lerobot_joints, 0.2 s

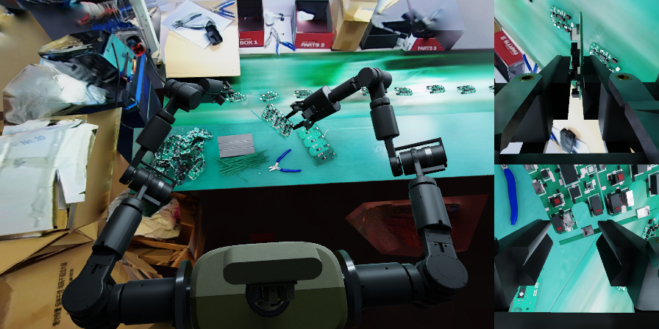R joints -17 78 61 -35 64 93 -121, 611 -173 145, 9 54 -84, 74 53 42, 38. L joints -158 -103 129 -38 -39 59 116, 741 69 172, 48 -48 -74, -33 68 -66, 8. Camera -8 44 1184, 40 -3 -92, -6 -100 0
{"right_j1.pos": -17.1, "right_j2.pos": 77.5, "right_j3.pos": 61.4, "right_j4.pos": -34.8, "right_j5.pos": 64.2, "right_j6.pos": 93.0, "right_j7.pos": -120.9, "right_grip.pos": 49, "left_j1.pos": -157.6, "left_j2.pos": -103.4, "left_j3.pos": 128.7, "left_j4.pos": -38.3, "left_j5.pos": -39.2, "left_j6.pos": 59.1, "left_j7.pos": 116.2, "left_grip.pos": 11}

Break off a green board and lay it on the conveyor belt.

{"right_j1.pos": -17.1, "right_j2.pos": 77.5, "right_j3.pos": 61.4, "right_j4.pos": -34.8, "right_j5.pos": 64.2, "right_j6.pos": 93.0, "right_j7.pos": -120.9, "right_grip.pos": 42, "left_j1.pos": -153.5, "left_j2.pos": -102.9, "left_j3.pos": 128.0, "left_j4.pos": -36.8, "left_j5.pos": -31.5, "left_j6.pos": 55.3, "left_j7.pos": 103.4, "left_grip.pos": 0}
